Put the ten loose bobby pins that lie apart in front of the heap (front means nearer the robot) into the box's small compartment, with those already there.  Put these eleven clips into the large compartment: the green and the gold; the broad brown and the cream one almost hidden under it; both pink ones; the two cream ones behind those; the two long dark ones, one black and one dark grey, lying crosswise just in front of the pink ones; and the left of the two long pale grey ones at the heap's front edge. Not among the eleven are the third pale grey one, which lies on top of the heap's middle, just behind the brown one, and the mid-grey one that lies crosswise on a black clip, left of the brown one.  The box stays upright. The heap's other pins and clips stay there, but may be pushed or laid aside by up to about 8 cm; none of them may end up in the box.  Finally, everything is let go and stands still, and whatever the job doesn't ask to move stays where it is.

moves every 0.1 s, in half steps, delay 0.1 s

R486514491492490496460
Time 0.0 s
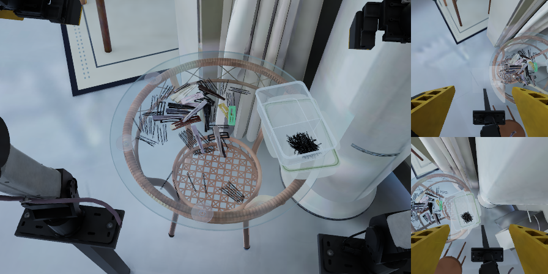C557 R577600362507589545599497490094 L428599380508588546599499485094

R469526481486480491460
R450542472483474490470
R445550468485474489487
R446550467487478489494
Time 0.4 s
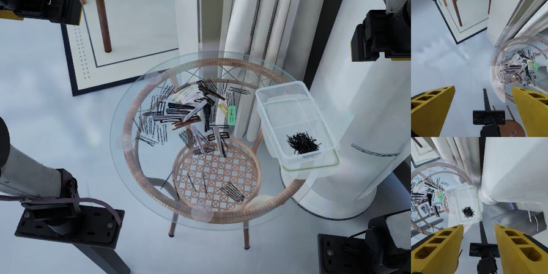C557 R572604359505592539600494500046 L428599380508588546599499485094

R448546466490480490500
R448542466494482492500
R448540466495484494500
R468522476500492497500
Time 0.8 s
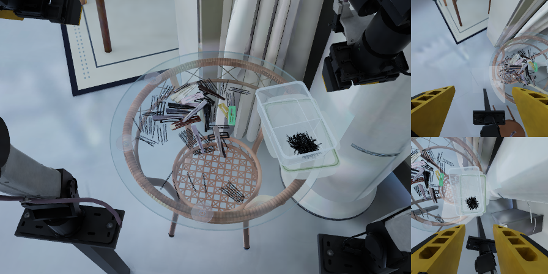C557 R561614353505595529598489517043 L428599380508588546599499485094

R466522478499494498500
R457528475498490497500
R446540467495486496500
R463528480498492497500
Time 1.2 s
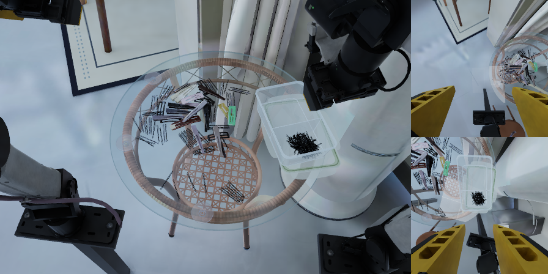C557 R554620348505597526596488527043 L428599380508588546599499485094

R463532480496492498500
R453540477493488498500
R442552468489484495500
R459538478493490498500
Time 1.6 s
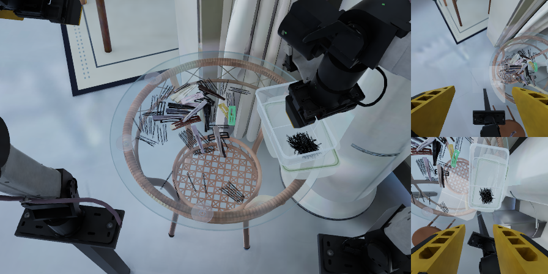C557 R547626343505597522593487535043 L428599380508588546599499485094

R458538476492490499500
R450540472491488501500
R437552464487482499500
R457540472490488500500
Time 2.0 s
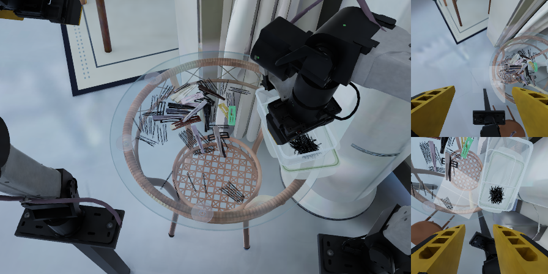C557 R539632339505598518589487544043 L428599380508588546599499485094

R456538470490488500500
R449542468488486501500
R437554462486482501500
R458542469488488501500
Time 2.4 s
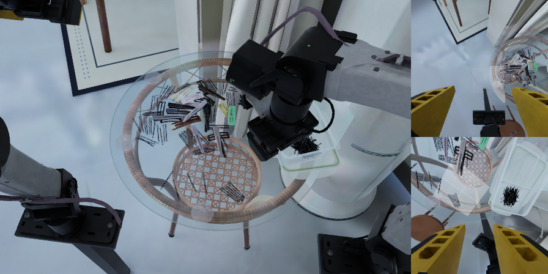C557 R531639335504599513584489553043 L428599380508588546599499485094

R460542469488488501500
R455548469490486503500
R448560463487482499500
R465548469489486498500
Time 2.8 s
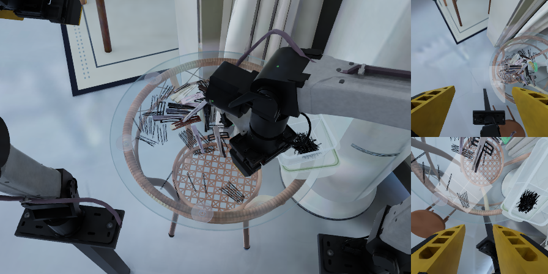C557 R524647331503600509579493560043 L428599380508588546599499485094

R473544477488486501500
R477542482490484503500
R480544480488482501500
R483540480490482500500
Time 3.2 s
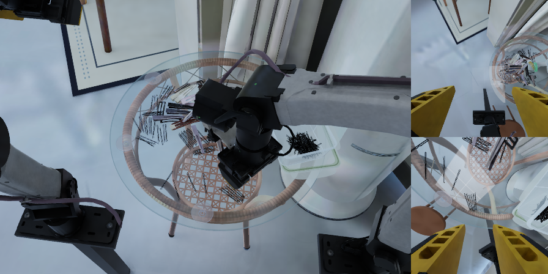C557 R520654328502600504576496565043 L428599380508588546599499485094

R484532482491484501500
R489528485493488500500
R493526488494492499500
R495526489497494500500
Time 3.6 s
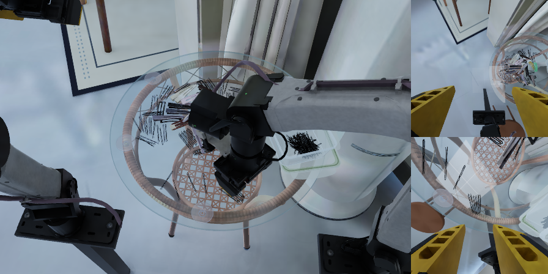C557 R518659327502600501572498569043 L428599380508588546599499485094

R493524490
R496524491
R496522491
R497516492
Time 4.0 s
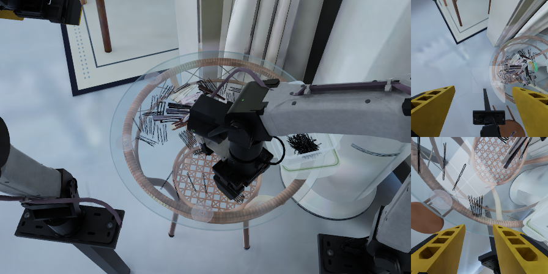C557 R518662327502600501572498570043 L428599380508588546599499485094

R497510492
R497506492
R497506492
R495506494
R495506494
R495506494
R495506494
R495506494
R495506494
R498506494
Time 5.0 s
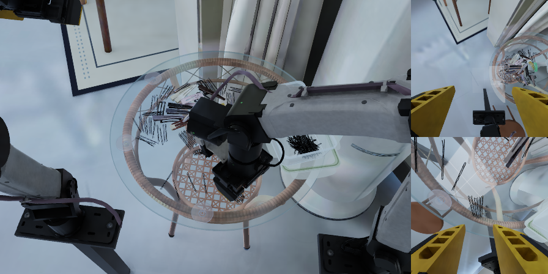C557 R517663326502600500571498570043 L428599380508588546599499485094

R499504496
hold
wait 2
R492512503
R488522507500496500500
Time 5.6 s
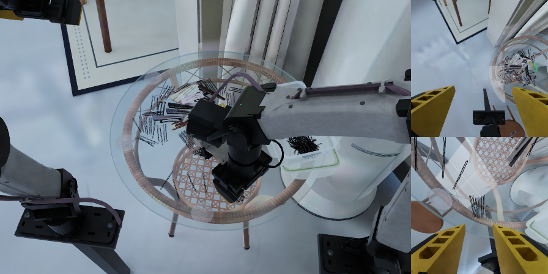C557 R517663326502600500571499571043 L428599380508588546599499485094

R489532508
R492532506
R500522503
R503520500
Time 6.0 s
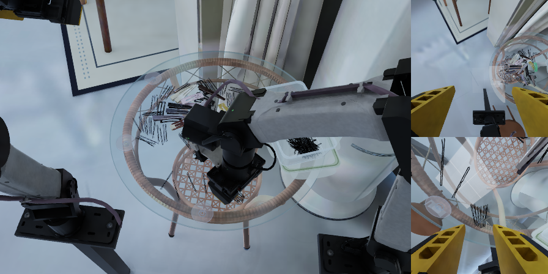C557 R515668327502600500569499572043 L428599380508588546599499485094

R501518502500498500500
R503520500
R504518499
R503516500
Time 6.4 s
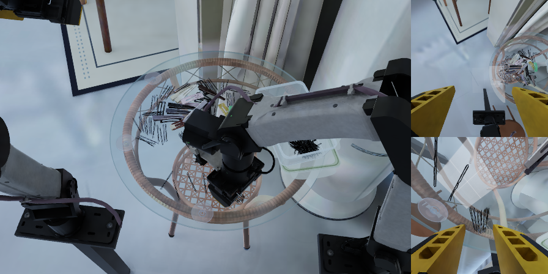C557 R515672327502600500569499573043 L428599380508588546599499485094

R501516502
R503518500
R503514500
R503506500
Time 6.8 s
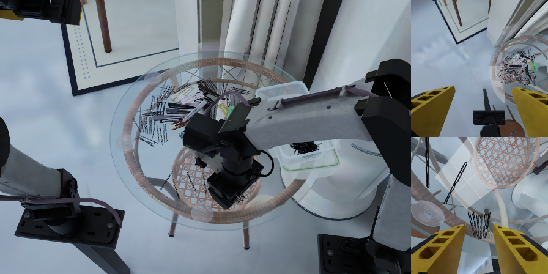C557 R515674327502600500568499573043 L428599380508589546599499485094

R503506500
R503506500
R503506500
R503506500
R503506500
R503506500
R503506500
R503506500499500498495
R503506500499500498495
R504506502499500498494
R504506502500500497494
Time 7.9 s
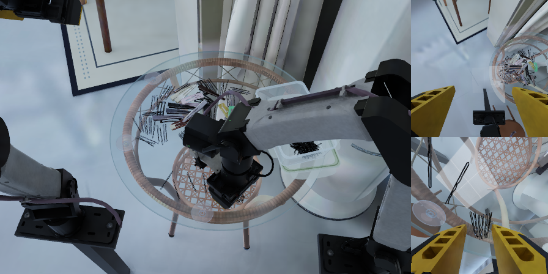C557 R515674326501600499568500573038 L428599380508589546599499485094

R506506501500500497494
R507506502500500497494
R506506501500500497494
R506506501500500497494
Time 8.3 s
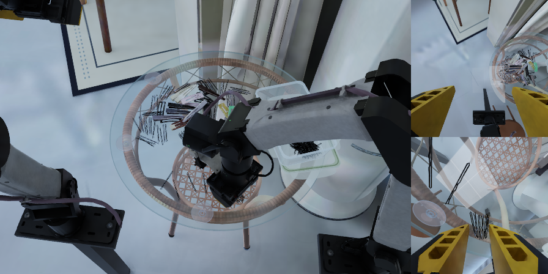C557 R515674327501600500568500573029 L428599380508589546599499485094

R506506501500502497494
R506506501500502497494
R506506501500502497494
R506506501500502497494
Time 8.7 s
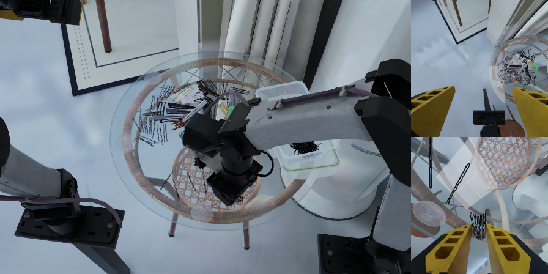C557 R514674327501600500568500573021 L428599380508589546599499485094

R507506500500502497494
R507506500500502497494
R507506500500500497495
R507506500500500497495
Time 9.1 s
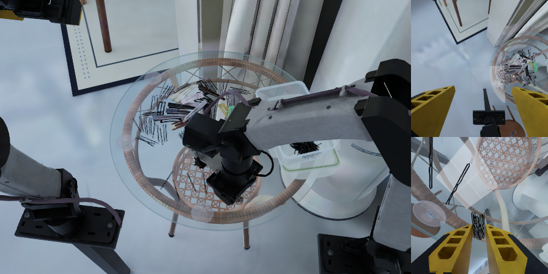C557 R514674327501600500568500573018 L428599380508589546599499485094

R504486502500502497507
R502468503
R503448510
R495428521504502505500
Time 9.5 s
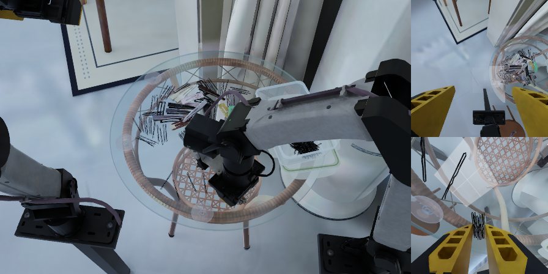C557 R517673325505600498568499573018 L428599380508589546599499485094

R492426530507502510500
R495428534508500514500
R495444534508502514500
R493456528508502511500
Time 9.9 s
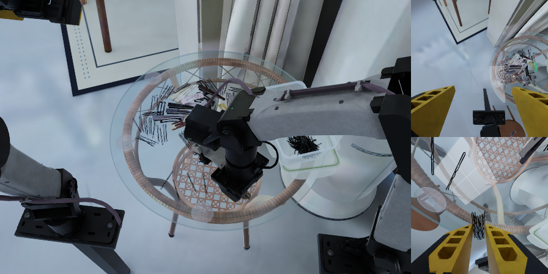C557 R518667326506600497567498574018 L428599380508589546599499485094

R488464521507502510500
R489466518507502510500
R487466519507502510500
R487466519507502510500
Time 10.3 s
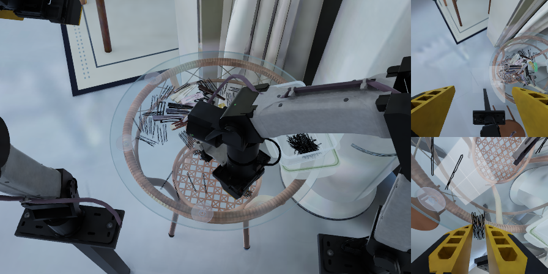C557 R518667327506600497567498574018 L428599380508589546599499485094

R487466519507502510500
R487466519507502510500
R489466518507502510500
R491472519506502508500
R497482512504502505500
R499490508
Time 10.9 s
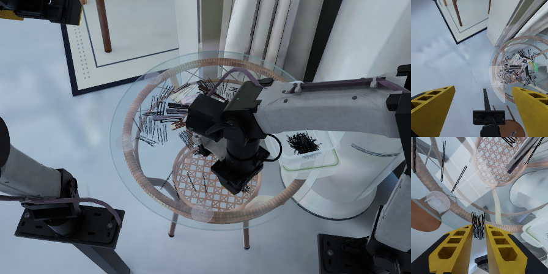C557 R517664328502600499567499574018 L428599380508589546599499485094

R500492507
R499492508
R499492508
R500492507
R499492508
R500492507
R500492507
R500492507
R500492507
R500492507
R498492507
R498492504
R498494504
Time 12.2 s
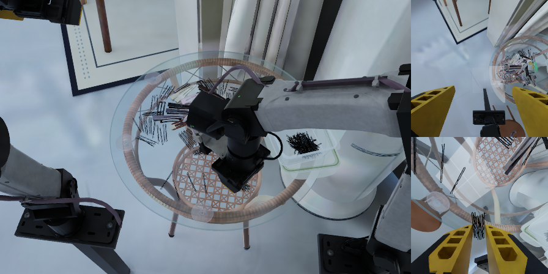C557 R517663329502600499568499573018 L428599380508589546599499485094

R500496503
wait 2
R503468508501504502500
R507440512501508502500
R533424535502510503500
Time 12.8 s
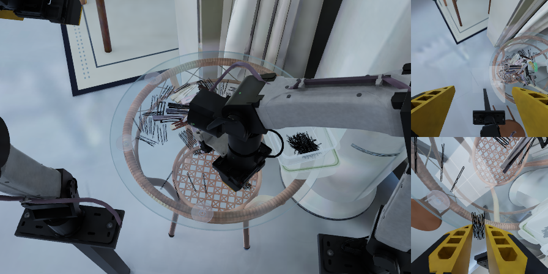C557 R518660329503600498569499573018 L428599380508589546599499485094

R556426553504512505500
R574456557502510503500
R571482550501504502500
R572500541499500498500
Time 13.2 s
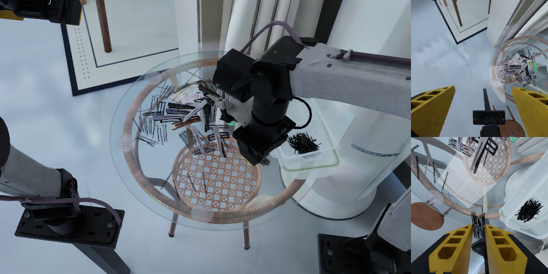C557 R528648338500600500575500566018 L428599380508589546599499485094

R554510520
R559514516496498495500
R566516519496498495500
R580516528495502496500
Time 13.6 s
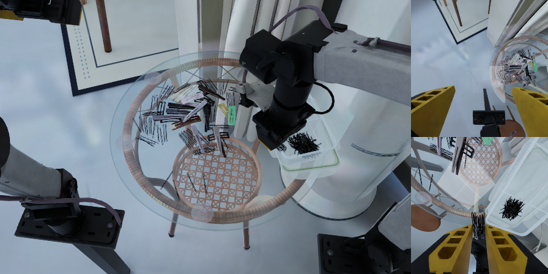C557 R537647345500600501577500564018 L428599380508589546599499485094

R557516518495498496500
R555528514494498495500
R559540516495498496500
R569546524495502496500
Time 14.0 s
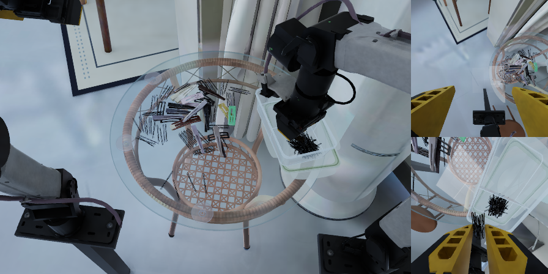C557 R547648350500600501579500561018 L428599380508589546599499485094

R548536512495498496500
R523548498493496498500
R509562491493496498500
R509570486490498497500
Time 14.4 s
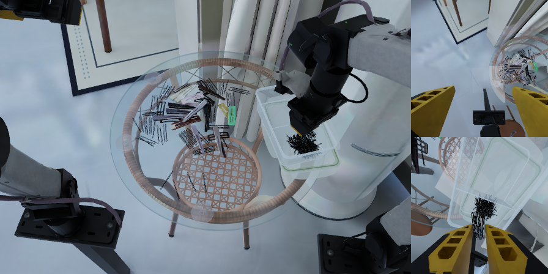C557 R554651355499600503580499560018 L428599380508589546599499485094

R508566484489500495500
R508562484488502494500
R507556482488502494500
R509552481488502494500
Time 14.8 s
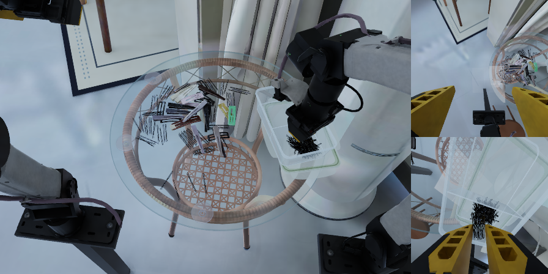C557 R554657355499600504580499560018 L428599380508589546599499485094

R509550481489502495500
R507550482489502495500
R509548481489502495500
R509548481488502494500
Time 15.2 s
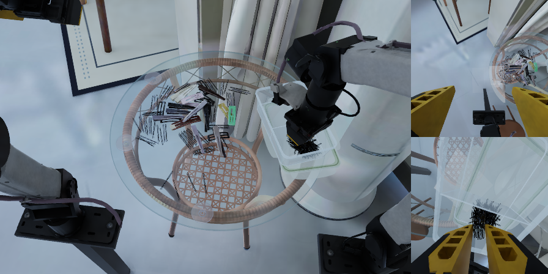C557 R554661355499600504580499560018 L428599380508589546599499485094

R509542481488502494500
R509536481489502495500
R507532482489502495500
R507530482489502495500
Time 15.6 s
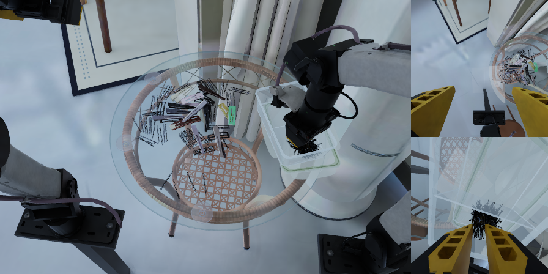C557 R554662355499600503580499560018 L428599380508589546599499485094

R507530482489502495500
R507530482489502495500
R507530482489502495500
R507530482489502495500
R507524485492500496500
R504514492
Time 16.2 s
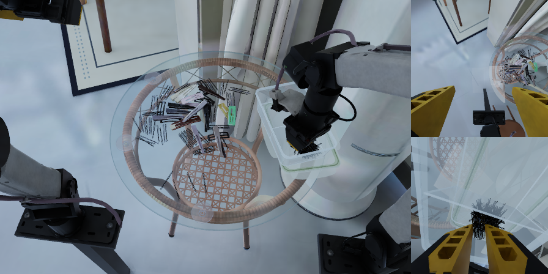C557 R555665354501600500580500560018 L428599380508589546599499485094

R500506497
R502504499
R500504497
R500504497
R500504497
R500504497
R502504499
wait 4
R500502500500500500514
R500500500500500500509
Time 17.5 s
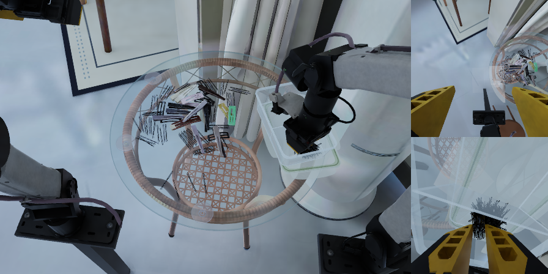C557 R555666353501600499580500560020 L428599380508589546599499485094

hold
hold
hold
hold
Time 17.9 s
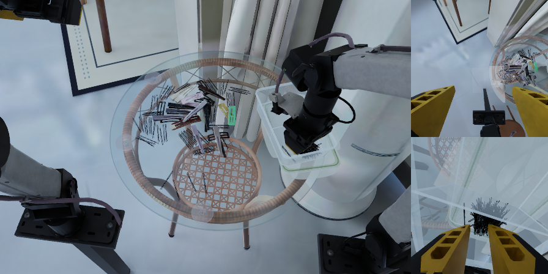C557 R555666353501600499580500560027 L428599380508589546599499485094

hold
R500472500
R498444501
R485408506504504502500
R466380518512508506500
